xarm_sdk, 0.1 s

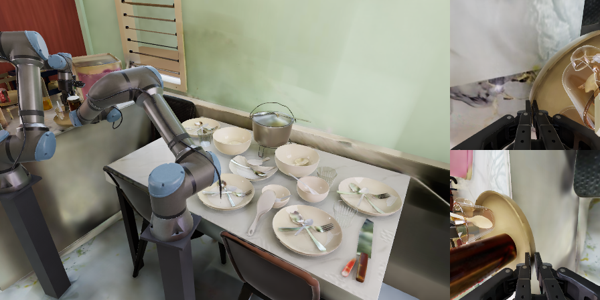R 500 400 94, 18 64 -74, -20 -72 -67, 10. L 579 614 101, -29 -6 -95, -36 -92 17, 5. Camera -670 -816 769, 82 28 -50, 33 -94 0
right.set_servo_cartesian([499.7, 399.7, 93.5, -138.1, 0.2, -15.6])
right.set_gripper_position(100)
left.set_servo_cartesian([578.9, 614.2, 100.9, 170.1, 14.3, -24.1])
left.set_gripper_position(48)

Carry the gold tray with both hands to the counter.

right.set_servo_cartesian([502.9, 415.7, 92.2, -137.8, -0.2, -16.2])
right.set_gripper_position(0)
left.set_servo_cartesian([581.1, 629.3, 98.1, 169.7, 14.7, -24.8])
left.set_gripper_position(0)
